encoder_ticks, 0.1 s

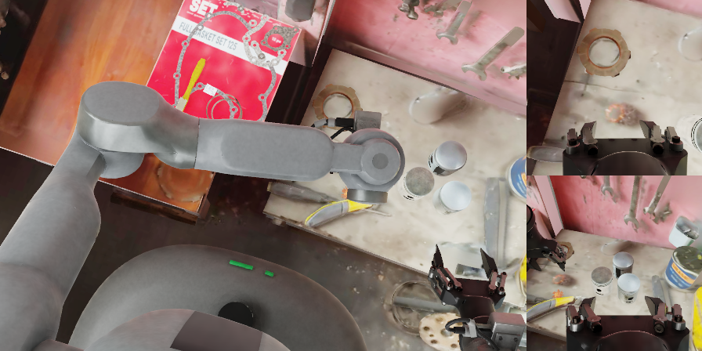R joints -8 -11 -75 135 74 -1 25, 326 -303 201, 67 18 -72, 25 -97 0, 71. L joints 3 -85 59 -76 -138 0 -79, 433 -95 68, 17 4 -98, 25 -97 0, 62. Camera 167 -20 1273, 16 6 -99, 33 -94 0
1957,1923,1194,3580,2891,2035,2329,71,2083,1084,2723,1189,483,2043,1148,62

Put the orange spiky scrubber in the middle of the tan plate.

1957,1923,1194,3580,2891,2035,2329,72,2070,1075,2735,1183,442,2003,1138,52
